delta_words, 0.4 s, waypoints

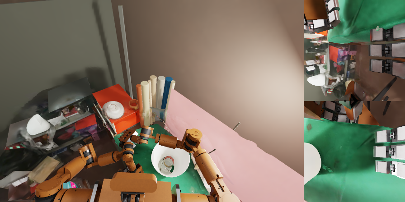R -134 1119 425, 52 65 -54, -23 -51 -83, 61, tips -133 -48 135, -161 -117 131, -138 -145 128, -116 -172 116. L -200 1175 300, -76 16 63, 53 71 46, 50, tips -134 60 128, -144 116 128, -120 143 127, -95 167 116. Camera 1210, 2 75 66, 100 -3 0

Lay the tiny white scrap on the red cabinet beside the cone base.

R up 1 away 2 tipaway 0 close 1t500500500i500500500m500500500r501501500 L up 17 tipaway 0 close 1t500500500i500500500m500500500r501499500
